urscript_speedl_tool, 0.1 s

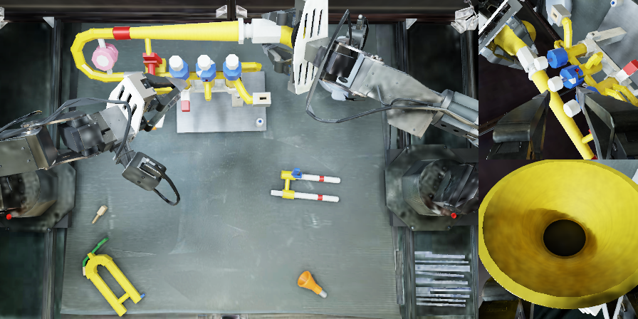R 61 592 274, -53 62 58, 1 68 -73, 42. L -90 547 153, 69 57 45, -47 82 -31, 28. Camera 857, 2 100 8, 100 -2 0

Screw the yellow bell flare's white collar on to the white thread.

speedl(in_tool([-0.025, 0.004, 0.015, 0.01, 0.04, 0.01]), a=5) # right
rq_move(255) # right
speedl(in_tool([0.000, 0.000, 0.000, 0.00, 0.00, 0.00]), a=5) # left
rq_move(137) # left
